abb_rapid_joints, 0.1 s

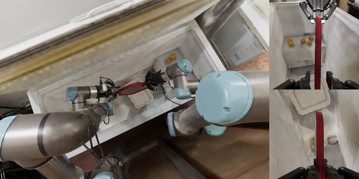R joints 66 -79 155 -158 -51 -102, 356 -126 621, 18 62 -77, -96 29 1, 12. L joints 69 -52 130 -178 -139 -102, 403 35 597, -21 -74 -64, -96 27 0, 37. Camera 201 27 1551, 16 -9 -98, -48 -88 0
T_ROB_R: MoveAbsJ [66.5,-79.2,154.8,-157.7,-50.7,-101.5], vmax, fine, tool0;
T_ROB_R: g_MoveTo 12.1;
T_ROB_L: MoveAbsJ [69.0,-51.6,130.0,-178.2,-139.5,-102.2], vmax, fine, tool0;
T_ROB_L: g_MoveTo 36.9;

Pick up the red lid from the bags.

T_ROB_R: g_MoveTo 0.0;
T_ROB_L: MoveAbsJ [70.4,-53.7,130.3,-174.7,-139.8,-100.1], vmax, fine, tool0;
T_ROB_L: g_MoveTo 36.6;
